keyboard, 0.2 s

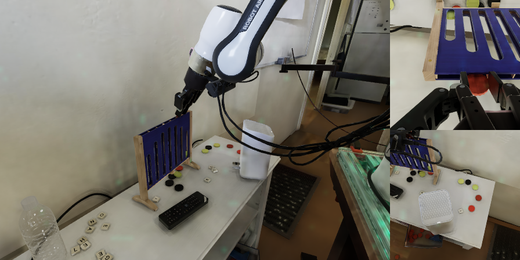R -45 252 704, -39 89 25, -53 0 -85, 31. Camera 515, 0 42 91, 100 0 0

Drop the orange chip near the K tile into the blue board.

> x30
